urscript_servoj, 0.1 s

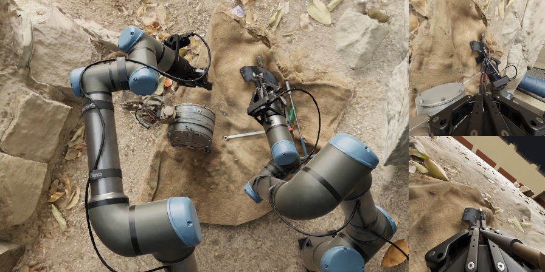R joints -60 -130 -132 49 61 -18, 633 -245 77, 89 -6 -45, 21 -83 52, 7. L joints -95 -132 -56 -110 51 24, 636 -54 216, -41 -62 -67, -13 -69 71, 0. Camera 352 33 1439, 11 -3 -99, -25 -97 0
servoj([-1.0541, -2.2637, -2.3065, 0.8536, 1.0620, -0.3205]) # right
rq_move(234) # right
servoj([-1.6538, -2.3113, -0.9860, -1.9216, 0.8911, 0.4171]) # left
rq_move(255) # left

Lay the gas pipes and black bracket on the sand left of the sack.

rq_move(255) # right
servoj([-1.7280, -2.4394, -0.8392, -1.8817, 0.8853, 0.1730]) # left
